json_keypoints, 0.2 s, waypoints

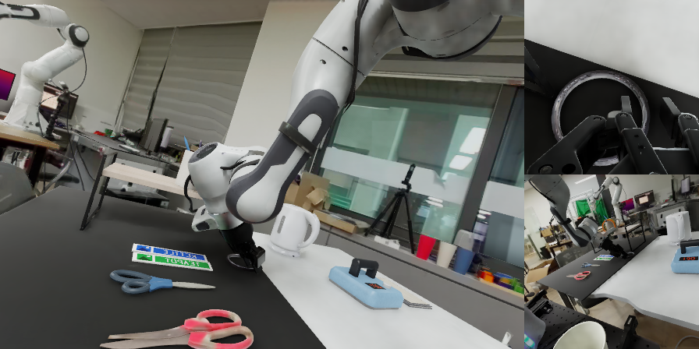R 630 34 29, 20 -68 -70, -96 -28 0, 34. Camera 50 397 264, 88 -47 0, -44 -84 30
{"arm": {"points": [606.5, 115.9, 112.8, 656.2, 41.4, 28.5, 604.4, 26.4, 28.5]}}

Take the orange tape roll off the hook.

{"arm": {"points": [604.6, 115.4, 115.4, 654.7, 41.4, 30.9, 602.6, 26.2, 30.7]}}
